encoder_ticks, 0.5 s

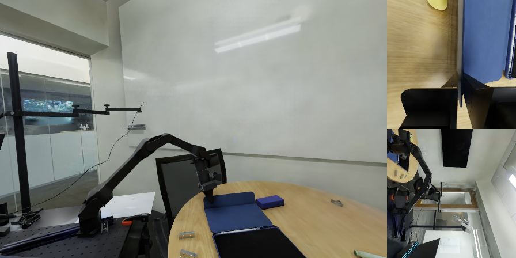R joints -55 139 111 -58 23 20, 432 220 43, 28 -28 -92, 20 -92 34, 2. Camera 433 -491 436, -10 99 -7, 99 10 -4
1422,3628,3311,1392,2308,2273,2

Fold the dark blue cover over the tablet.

1300,3487,3334,1305,2143,2172,0
